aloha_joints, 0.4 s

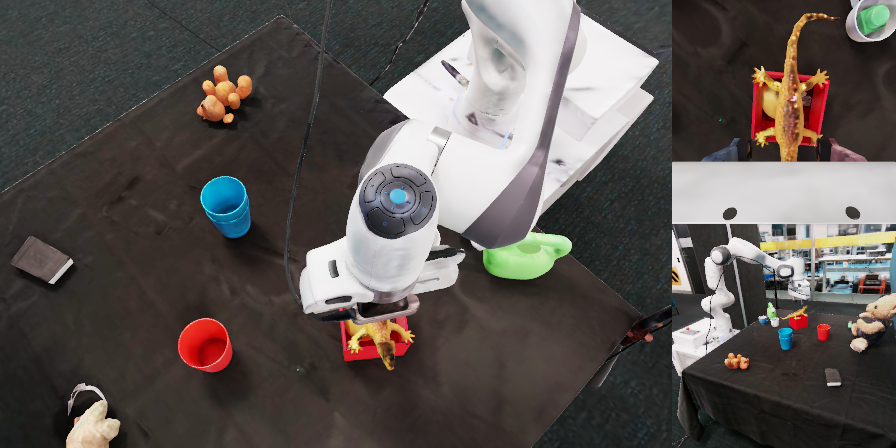R joints -7 6 27 -113 -4 119 8, 549 190 185, 0 -1 -100, -86 51 -1, 56. Camera 739 318 851, -30 -33 -89, -74 67 0
[-0.127, 0.111, 0.476, -1.967, -0.062, 2.082, 0.131, 0.69]

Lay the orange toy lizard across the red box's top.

[-0.129, 0.088, 0.476, -1.982, -0.045, 2.078, 0.111, 0.69]
